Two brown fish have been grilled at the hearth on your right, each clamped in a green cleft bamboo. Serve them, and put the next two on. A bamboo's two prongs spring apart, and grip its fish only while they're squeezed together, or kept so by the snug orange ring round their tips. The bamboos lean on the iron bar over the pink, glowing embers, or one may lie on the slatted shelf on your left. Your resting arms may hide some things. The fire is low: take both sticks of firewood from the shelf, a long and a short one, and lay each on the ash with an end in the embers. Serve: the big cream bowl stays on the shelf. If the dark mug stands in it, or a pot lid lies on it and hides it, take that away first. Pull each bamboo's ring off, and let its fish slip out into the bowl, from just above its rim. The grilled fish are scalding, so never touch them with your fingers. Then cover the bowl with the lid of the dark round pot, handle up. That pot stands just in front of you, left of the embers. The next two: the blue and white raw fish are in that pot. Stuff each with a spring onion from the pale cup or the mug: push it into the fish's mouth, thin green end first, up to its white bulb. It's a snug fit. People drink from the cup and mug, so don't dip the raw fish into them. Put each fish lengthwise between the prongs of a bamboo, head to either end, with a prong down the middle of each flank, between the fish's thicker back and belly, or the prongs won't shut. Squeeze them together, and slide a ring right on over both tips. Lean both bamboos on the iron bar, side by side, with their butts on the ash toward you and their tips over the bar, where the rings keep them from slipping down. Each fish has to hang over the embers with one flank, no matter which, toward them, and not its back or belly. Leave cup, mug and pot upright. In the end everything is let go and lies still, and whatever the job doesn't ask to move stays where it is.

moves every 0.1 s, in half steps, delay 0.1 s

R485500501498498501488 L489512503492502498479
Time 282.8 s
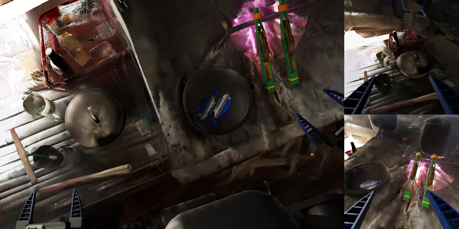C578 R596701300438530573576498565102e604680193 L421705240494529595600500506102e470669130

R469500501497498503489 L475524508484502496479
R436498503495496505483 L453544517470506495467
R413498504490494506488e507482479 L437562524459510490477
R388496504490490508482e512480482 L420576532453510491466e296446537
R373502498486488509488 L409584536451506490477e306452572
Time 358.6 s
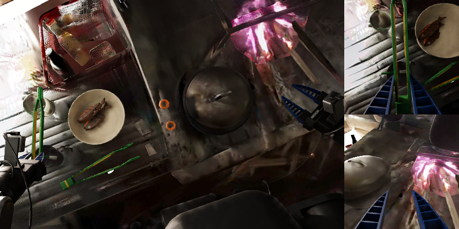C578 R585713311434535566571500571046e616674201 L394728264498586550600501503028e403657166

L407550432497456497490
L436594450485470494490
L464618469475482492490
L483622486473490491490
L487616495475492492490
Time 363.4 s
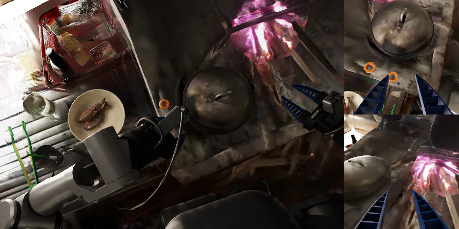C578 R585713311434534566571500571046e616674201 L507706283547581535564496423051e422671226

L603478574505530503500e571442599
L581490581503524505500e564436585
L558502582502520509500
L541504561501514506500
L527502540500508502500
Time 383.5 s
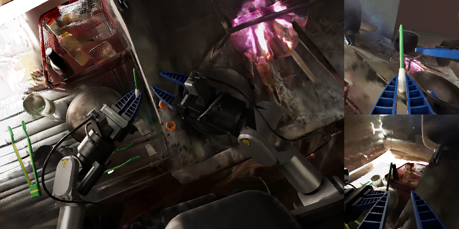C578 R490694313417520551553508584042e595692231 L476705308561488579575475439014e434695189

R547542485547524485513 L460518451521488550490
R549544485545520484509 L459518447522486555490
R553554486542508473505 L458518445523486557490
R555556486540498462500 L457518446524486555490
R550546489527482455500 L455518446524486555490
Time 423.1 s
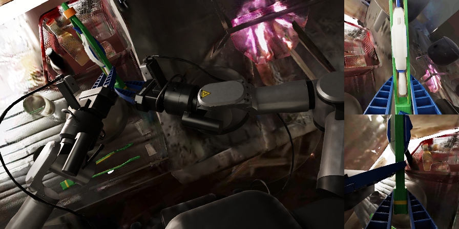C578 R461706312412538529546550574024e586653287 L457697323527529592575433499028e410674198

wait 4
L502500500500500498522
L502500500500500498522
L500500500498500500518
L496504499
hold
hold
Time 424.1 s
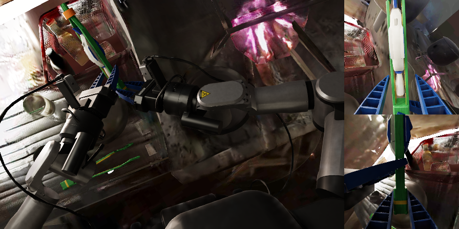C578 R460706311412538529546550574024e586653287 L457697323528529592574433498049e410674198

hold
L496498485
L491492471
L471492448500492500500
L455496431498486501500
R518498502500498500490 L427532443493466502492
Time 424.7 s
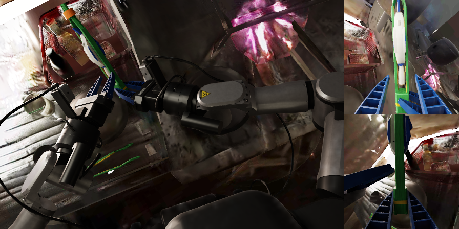C578 R460706311412538529546550574024e587653287 L454696315525529592574433501049e410675191

R536498505500494498490 L405560467491446504492
R570496509502492499490 L403574475489438502488
R594494510503488497490 L405570477491438502492
R622498515503488495490 L404572479489438502489
R634494518503486495490 L404574479489440502492
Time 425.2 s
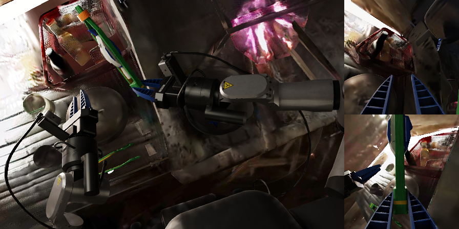C578 R476705313411539522540548578024e599647283 L429710307477536590566438542033e429691181

R639498519501486494490 L406572479491440502500
R638496523503486495490 L405576477489438503500
R640500524506492493490 L406572479489440503500
R640504524506496493490 L406570481491440504500
R639512521504502491490 L415562484491446504500e508490593
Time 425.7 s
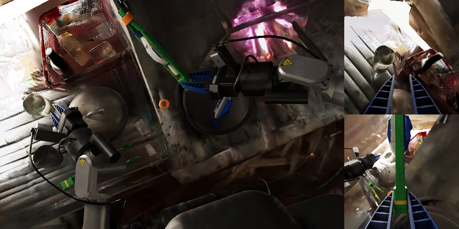C578 R511705316410543512532543585024e618638272 L403729301432541560534445576028e450700193

R639520521505508489490 L425556486491452502500e487480596
R637528519505516487490 L442534494493466504500
R637534519508524485490 L464522497495478503500
R634544514508532483490 L484510500498490501500
R631552511508536483490 L494502501e473490510
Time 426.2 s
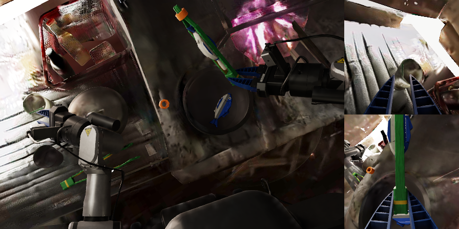C578 R546711322418550527547532582024e628630259 L388741297415543532508450586028e451697211

R628558506508540483490 Le468490505
R630560507508546483490 L498496501
R627562502506546483490e530540417
R627562504508546483490e529570396
R629554513512548484490 Le479492503
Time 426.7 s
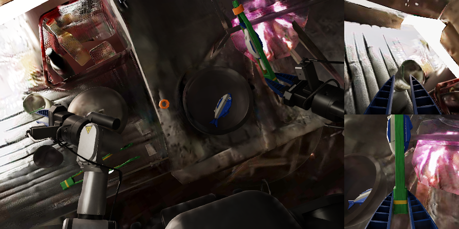C578 R579725326444558559578514561024e634633244 L388741297415542532507450586028e447696212

R629554513512548486490 Le474492504
R591554532511538490490 L499494504
R556558549508528494490
R508536553506512499490
R490524543
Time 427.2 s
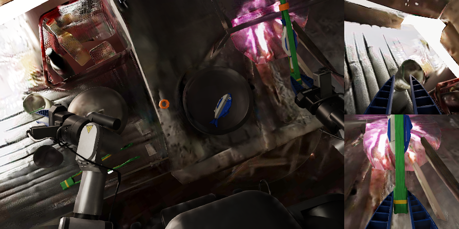C578 R603740333473557577594500534024e633654227 L388741297415542532507451587028e445695212

R488508526 Le481492504
R491500510 Le483494502
R495498503
R497498503
R497498503
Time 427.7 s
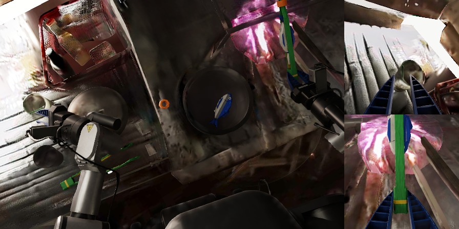C578 R602743337473557578594500533024e631658230 L388740297415542531507451587028e443694213

R495496503
R498496501
hold
hold
hold
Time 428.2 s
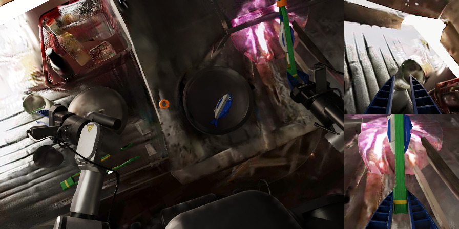C578 R601743337473556578594500533024e631659230 L388741297415543531507451587028e443694213

R500512500 L486506505
R502524499 L475512510
R500532498 L462518511
R500530500 L455520516
R498516500 L458518512
R500506500 L464514512
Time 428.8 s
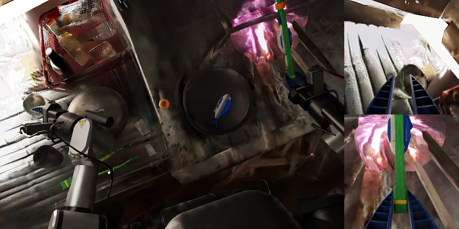C578 R602747337472556578594500533024e629662231 L380744301415542532508450586028e441691217

R500504498 L480508505500500500473
R500504498 L494502501500498500473
R500504498 L500502500500500500487
R500504498
R500504498
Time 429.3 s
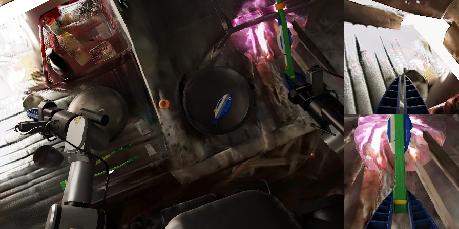C578 R602747337472556578594500533024e629662231 L377746302415542532507450586006e441690220

R500504498
hold
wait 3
R500500500500500500522 L499486494
R500500500500500500522 L498470489
R500500500500500500518 L495438486
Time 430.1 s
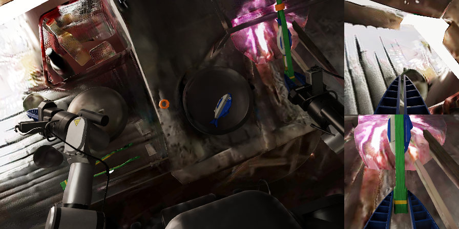C578 R601748337473556578594500533034e629662232 L377744301415542532508451587006e440690218

L495416486
L500390492502504500496
L506378493502510500496
R505490487 L528402505505534503496
R510480474 L549434512506554508496
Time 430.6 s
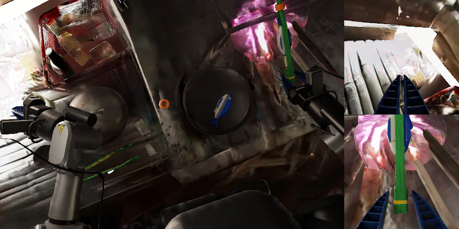C578 R601748336472556578594500533044e629661230 L378719300418542539515451586006e431690208

R506460448500498502500 L558466508504560509496e461494396
R498440432500496502500 L559476510504560509496e462482402
R451432447499488506495 L556482505504558509496
R407430469499482512495 L556480507504560509496
R381426483501480515491 L558482508502560509496
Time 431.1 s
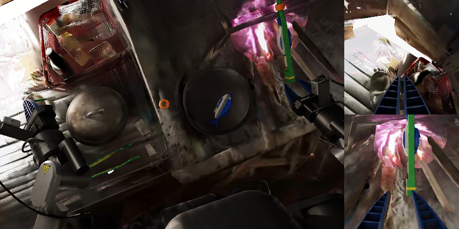C578 R595735325466555576592504539042e634652221 L394710304448533579561450561005e419685185

R383432482499480514494 L553482509502558511496
R379430483499478514493 L555480509502560511496
R381430483499478514495 L553482509502560511496
R376432484501478515500 L553482511503560511496
R374432486501478515500 L555480511503560511496
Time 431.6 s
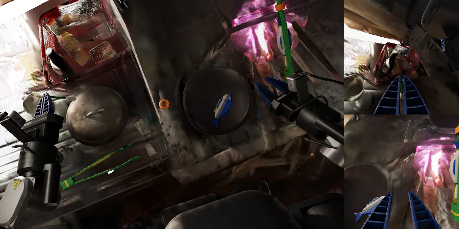C578 R565718321446550568582515554031e635646226 L411704307497528596588455516005e406667177

R370438483499478514500 L564476516500560510496
R370440483501476515500 L572472517497558512496
R368442483500476516500 L585464523493558513496
R368448483500476516500 L597460525488556514496
R365450482500476516500e470520581 L608452528486550517496
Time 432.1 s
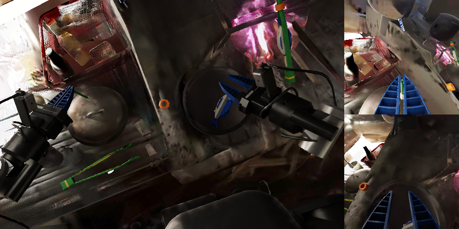C578 R533704317428543555568525569030e633648239 L432698310545533583587461468005e398649191

R365452482500476516500e460524587 L614452530483544519496
R363454481501476515500 L618448531481540520496
R364456484501476515500 L616448530481536520496
R376460484501478515500 L606452528484532517496
R392464488501480513500 L592458526484528515496
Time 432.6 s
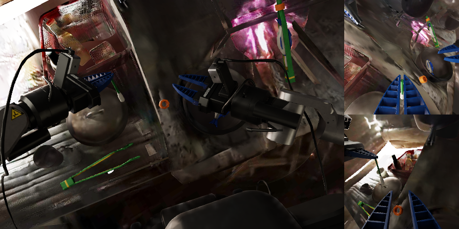C578 R499694312413532538548534580030e622655259 L462688316565554553575464445005e401631216

R422476489500486510500 L565470520489518510496
R448482494501492506500 L544476515494512507496
R476492496 L517492506497506503496
R492496500 L507494506
hold
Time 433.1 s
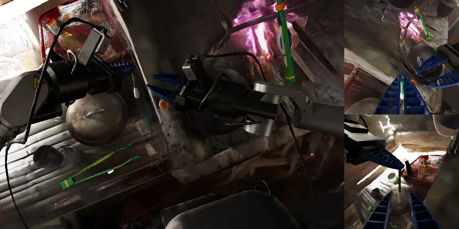C578 R485689310409527531539537584030e613659268 L475683319567562540570464438005e409625229

hold
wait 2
R483502504500500502500
R467508508501502504500
R454512513501502506500
R447514516500504508500
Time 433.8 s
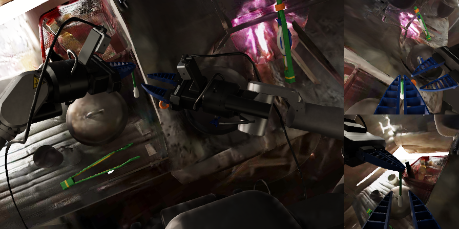C578 R480690312408525531539537584030e609663269 L475683319567562540570464438005e409625229

R451512515501504506500
R458512511499504506500
R477506509501502502469
R493502504500500500469
R501498502500500500483
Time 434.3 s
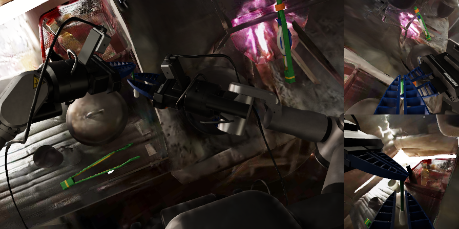C578 R471693314408521534539539583011e599672268 L475683319567562540570464438005e409625229

R500498498500500500494
R500498498500500500494
R500498498500500502494
hold
hold
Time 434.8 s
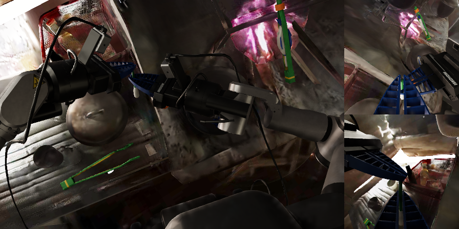C578 R471693315408521534540539583006e599672269 L475683319567562540570464438005e409625229

hold
hold
L498500500500500500529
L498500500500498500529
L500500500500500500520
hold
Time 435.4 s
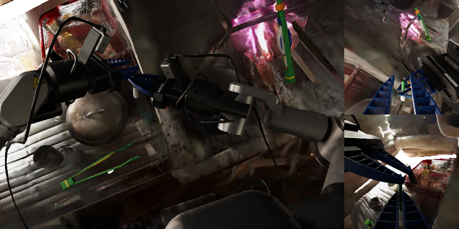C578 R471693314408521533539539583006e600672269 L475683320567562541570464438031e409625229

hold
hold
hold
L489492493
L480482487
L469488476510494494500
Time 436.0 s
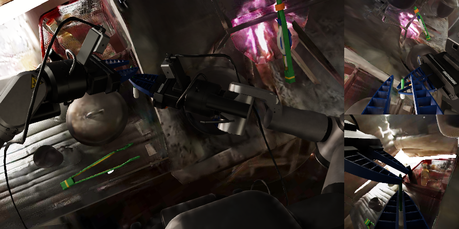C578 R471693314408521533539539583006e600672268 L474682319567562540570464438033e407626227

L465498465520492486500
L477540457529486474500
L493568461537482466500
L502582457533484465500
L496554472518486476500
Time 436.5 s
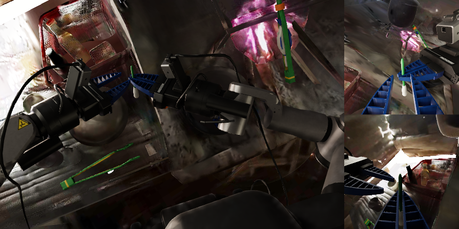C578 R471693314408521534539539583006e600672268 L469687311572535560569469435033e400642209

L494554474521484472500
L498558473539482468500
L493586461537478459500
L506558491526482469500
L522534522513488480500
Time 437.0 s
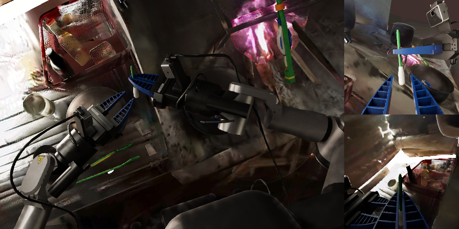C578 R471693314408521534539539583006e600672268 L470702304568496574570470435033e413679192

L525506531508496492500
L522500528
L512496517502500500468
L507500506500500500468
L500502500500500502482
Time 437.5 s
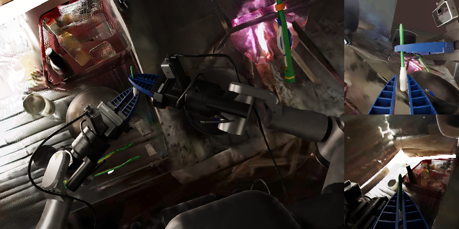C578 R471693314408521534539539583006e600672268 L475704309564488576570469436016e423688195

L498502501500500502488
L498502501500500502488
L498502501500500500488
hold
hold
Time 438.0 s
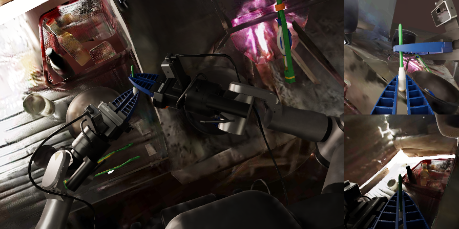C578 R471693315408521534540539583006e600672268 L475704309565488575570469435013e423688195

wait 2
R500500500500500500525
R500500500500500500525
R500500500500500500518
L504496499
L502496499
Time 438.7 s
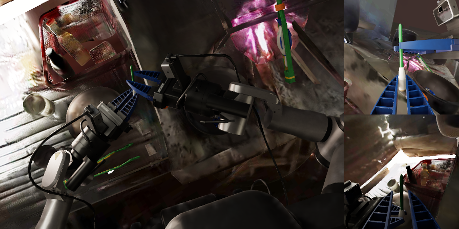C578 R471693315408521534539539583029e600672268 L474705309564489576570469436013e423688195

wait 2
R514496495
R529494491
R559496485496502493500
R581500480489504485500
R585516488479508468512 L496504493504498509490
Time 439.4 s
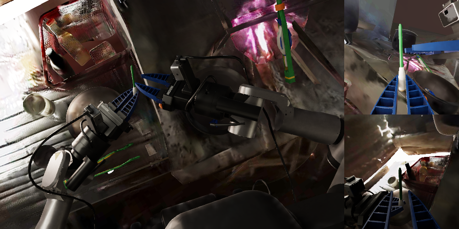C578 R479692312409525534541540582029e606668267 L475704309565489576570469436013e423688195

R579532496468512455512 L489506485506496516490
R569526504468512453515 L478514470513492530490
R568524506470510454509 L471516460520488544490
R570526507470516456513 L464520452523486551490
R573528514470522456509 L461520447523488551490
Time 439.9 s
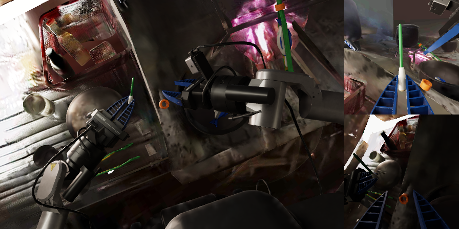C578 R500702310431567528566542562051e612649274 L470707303562496579579498438013e422687186

R574532510471528458505 L459522447522486553490
R575532512474534463500 L461522447524486553490
R573534505477542468500 L462522445524486553490
R572534507482548471500 L461522447524486553490
R567532504487550476500 L461520447524486553490
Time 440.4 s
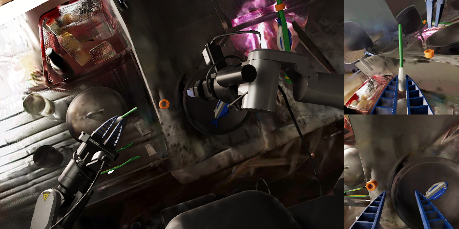C578 R520711311468592522593527525057e606643280 L461712289552505585572551453013e425686167

R565530505493554480500 L459518447525486551490
R563530503495556480500 L459520447525484551490e578512441
R562532501495556480500 L459522447525484551490e586514451
R557530503496552483500 L459520447525484551490
R553526503496548483500 L457522448524484553490
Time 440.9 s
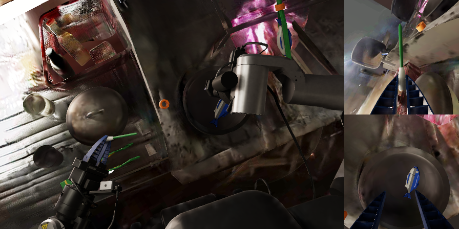C578 R538719311498597524596509472057e602646282 L451716276538505592540589479013e442688153

R541520502497534487500 L460522451521486548490
R526514502498522491500 L462520454520486544490
R514506503499512496500 L471514466515490532490
Re499480506 L479512476509492521490
Re501478506 L491506487506496510490
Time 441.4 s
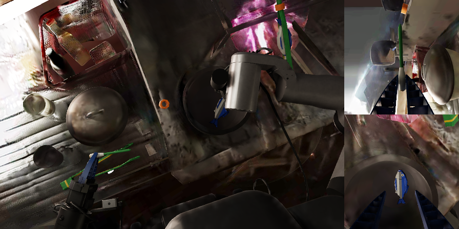C578 R545724311511597520587500451057e600648283 L443720265527501596502600499013e456689150

R503496505 L497504495
hold
hold
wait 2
R500512502
R500528500
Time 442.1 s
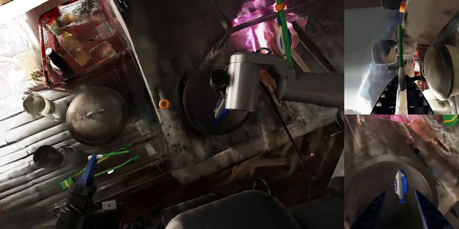C578 R545724312512597521587500450057e600646283 L443721264526500597500600500013e457690150

R501544496
R501554494
R503558495
R504558493
R504558493
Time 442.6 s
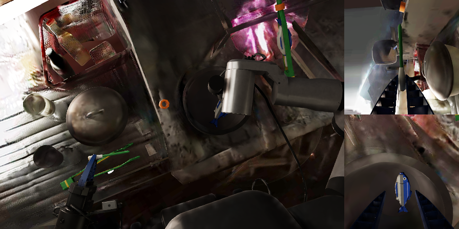C578 R545734312511597522587501451057e599651282 L442721264526500597500600500013e457690150

R501556494
R503556495
R503558495
R504550493498498500500
R502542492
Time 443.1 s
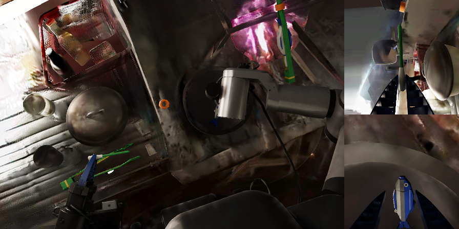C578 R545748312511597521587501451057e597657281 L442721264526500597500600500013e457690150

R503524495498500500460
R503510495498500500460
R500502498500500500460
R500502498500500500460
R500502498500500500460
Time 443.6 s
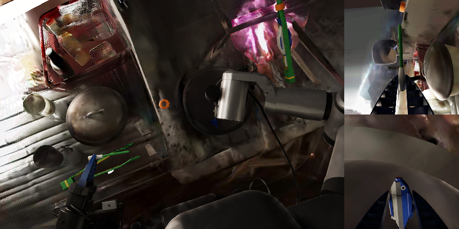C578 R545752312511597521587500451045e596659280 L442721264526500597500600500013e457690150

R501502496
R501502496
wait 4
R500484498
R500468498
R500430508
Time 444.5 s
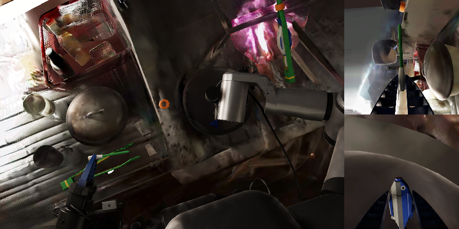C578 R545751310511597520587500451045e597658280 L442721264526500597500600500013e457690150

R495400513
R487376511504492501490
R480364505504486501490
R454392493503464503490
R435424480503442503490
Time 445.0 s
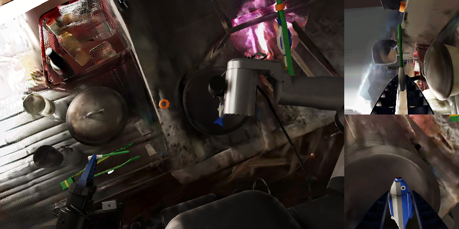C578 R543726308510598519591498459045e599648284 L442721264526500597500600500013e457690150

R430456467500436502490
R428470466500436502490
R429478462500436502490
R429480462500436502490
R429484462500436502490
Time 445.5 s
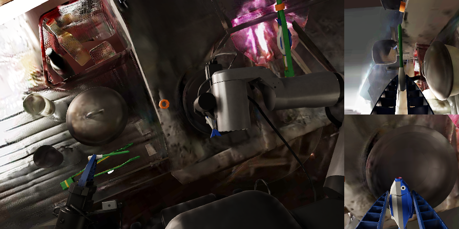C578 R527717299498598520599499516045e592644287 L442721264526500597500600500013e457690150

R429486462500436502490e457486516
R429490460500436502490e455486516
R430494465501438502490
R431500463501438502490
R431502463503438503490
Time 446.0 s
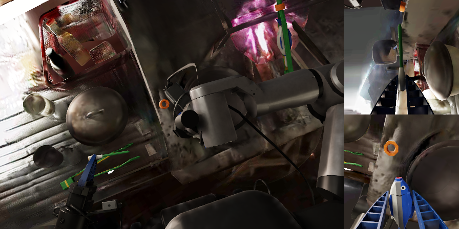C578 R510716287487598513573501569045e581644291 L442721264526500597500600500013e457690150

R431506463503438505490
R431510463503436505490
R433512463503438503490
R431514463503438503490
R434512466501442502490
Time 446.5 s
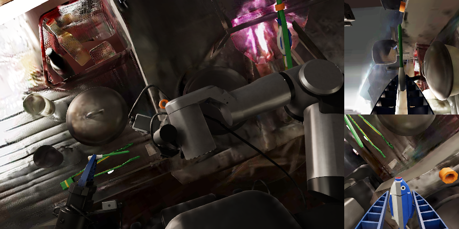C578 R493720276479598504521501598045e569646291 L442721264526500597500600500013e457690150

R440512467501446502490
R454508479503462503490e461514493
R466504486501474502490e473514493
R481500495500488502490
R491496504
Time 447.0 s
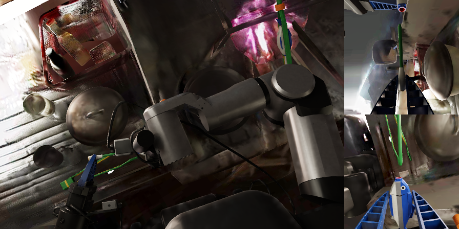C578 R482723269478597496484501599045e559649290 L442721264526500597500600500013e457690150

R495496505
R495496505
R495494505
R495494505
R497496503
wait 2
L507504496500496500490
L514506493
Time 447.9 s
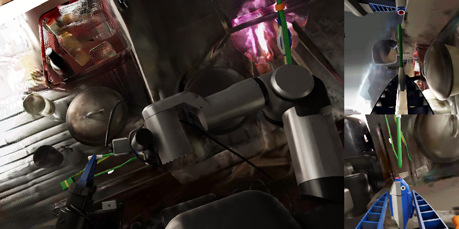C578 R481722269477597495484501599045e558649290 L442721264525500597500600500013e458690150

L524504495500496500490
L525502498
L526500502e497490487
L526498504e489490487
L526498504
